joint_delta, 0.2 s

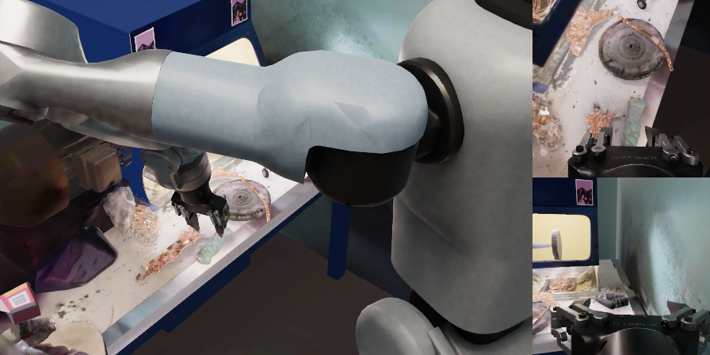R joints -96 79 34 127 10 -14 -3, 426 -222 170, 96 12 -27, 13 -99 0, 104. L joints -41 -43 106 -104 -92 28 -7, 453 160 44, 23 -27 -94, -77 -64 -1, 45. Camera -420 566 877, 69 -41 -60, -52 -86 0

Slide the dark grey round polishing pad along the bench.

L510489469474391493384516
